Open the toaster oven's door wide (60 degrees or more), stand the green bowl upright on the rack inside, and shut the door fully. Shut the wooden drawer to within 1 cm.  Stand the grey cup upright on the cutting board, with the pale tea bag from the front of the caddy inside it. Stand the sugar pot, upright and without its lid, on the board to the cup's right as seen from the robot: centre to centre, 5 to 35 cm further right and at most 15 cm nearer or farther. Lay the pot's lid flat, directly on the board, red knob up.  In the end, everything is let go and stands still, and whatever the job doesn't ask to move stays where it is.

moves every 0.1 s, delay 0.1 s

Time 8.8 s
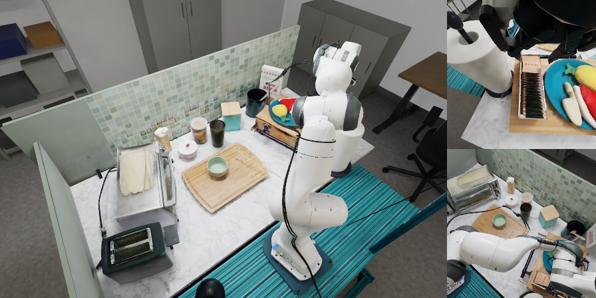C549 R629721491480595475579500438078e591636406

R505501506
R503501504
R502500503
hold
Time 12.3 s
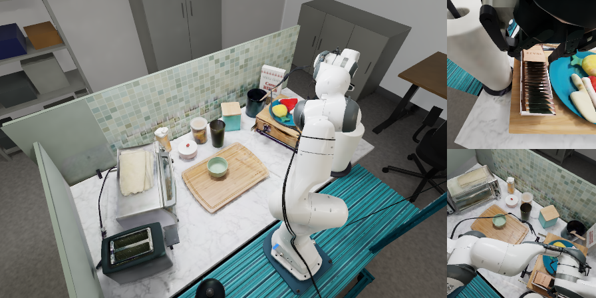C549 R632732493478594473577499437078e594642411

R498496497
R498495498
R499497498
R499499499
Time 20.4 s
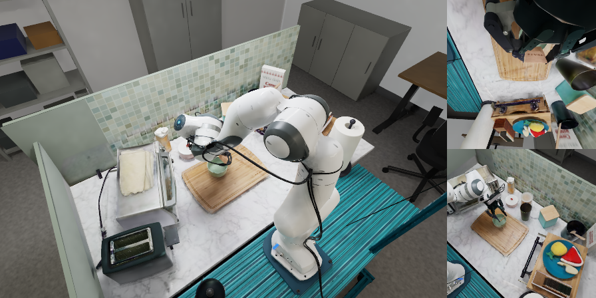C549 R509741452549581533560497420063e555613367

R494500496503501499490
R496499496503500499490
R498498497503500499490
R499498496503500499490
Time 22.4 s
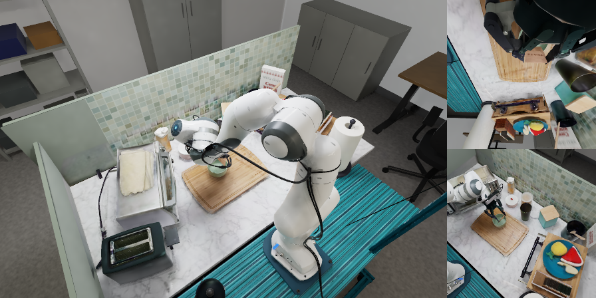C549 R508744450550579536560499420063e553614369

R498526502
R497522503
R496519503
R496517502
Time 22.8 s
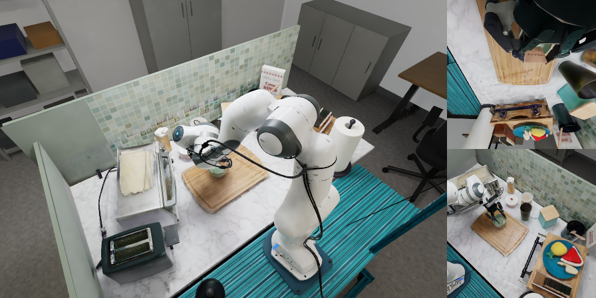C549 R508751450550579535560498420063e551615372

R496515502
R496514502
R496514503
R496514503
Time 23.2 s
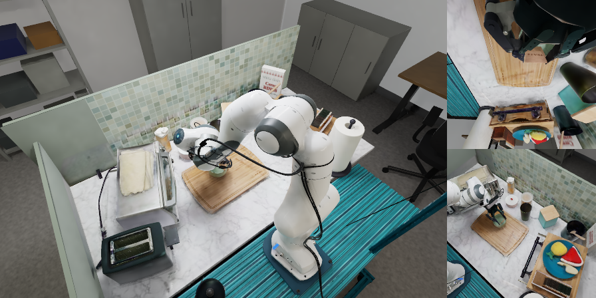C549 R508754450550579535560498420063e550617374

R496512503
R496509502
R496506502
R496504502
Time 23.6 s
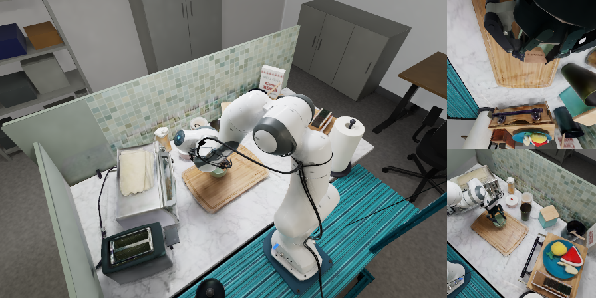C549 R508757450550579535560498420063e549617375

R496503503
R496503503
R496503502
R496502502
R497501501
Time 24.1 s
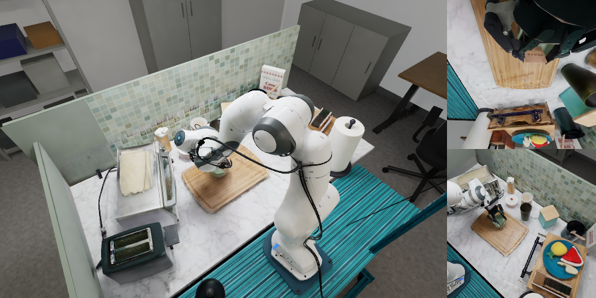C549 R508757450549580535560498420063e549618375

R497500502
R498500502
hold
hold
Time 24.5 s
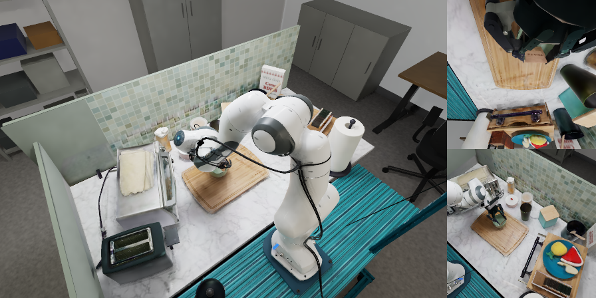C549 R507757451549580535560499420063e548618376

hold
hold
hold
R501499499500500500514
R501499499500500500509
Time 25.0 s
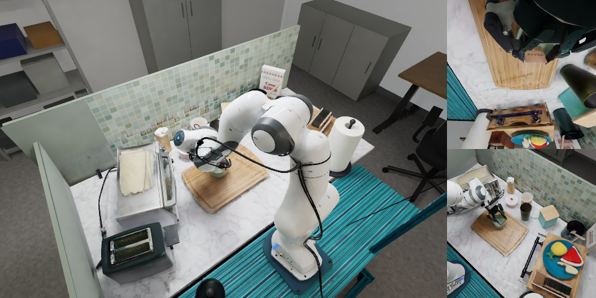C549 R507758451549580535560499420063e548618376

R501499499500500500509
hold
hold
hold
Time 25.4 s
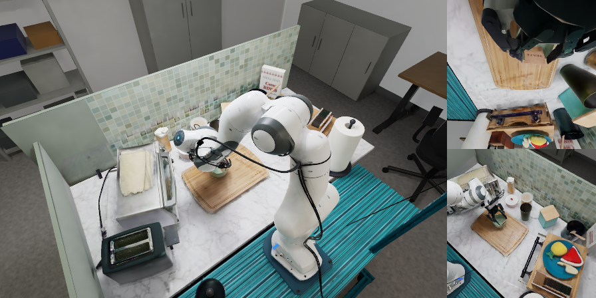C549 R507758451549580535560499420072e548618376

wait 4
R496487496499499500500
R491475492499497500500
R490470492496491502500
R492469492493486504500
R500475493490481506500
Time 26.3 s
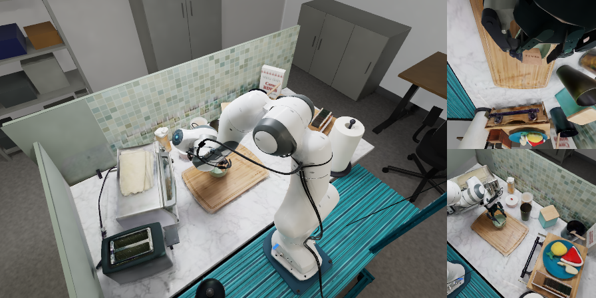C549 R504753451547580538563499423072e550617374

R507483493488479508500
R513489494488477508500
R515492495488477508500
R514492496488476509500
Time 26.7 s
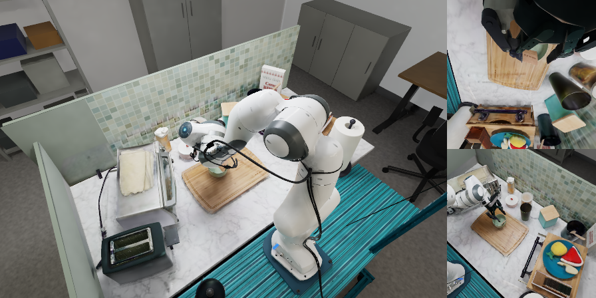C549 R503749452533586538580496440072e557612366

R512492495488476509500
R511491496489476509500
R510491497489476509500
R509492497490476509500
